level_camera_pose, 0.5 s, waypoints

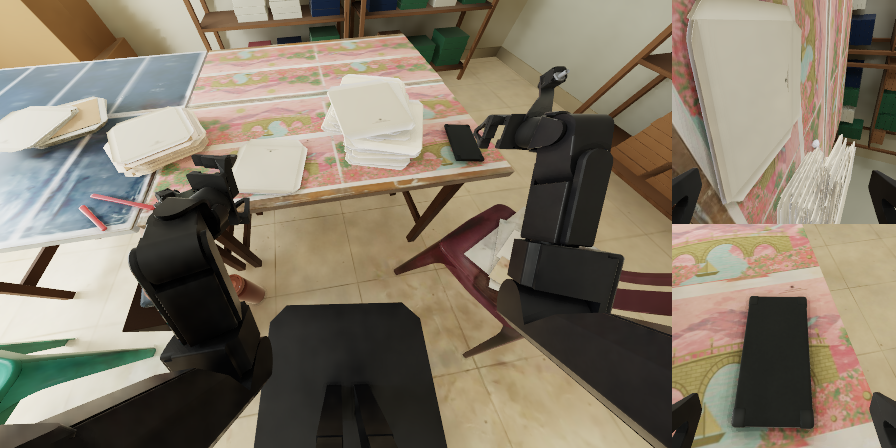R 400 306 426, 3 56 83, 100 0 -4, 99. L -220 314 284, 7 40 91, 4 -92 40, 99. Base. Camera 405, -1 88 48, 100 1 0
R600577356503556583600500496099 L445578321507540591504408540099 B500500500

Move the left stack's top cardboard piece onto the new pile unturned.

R600577357503557582600500497100 L445574320507535593504406535100
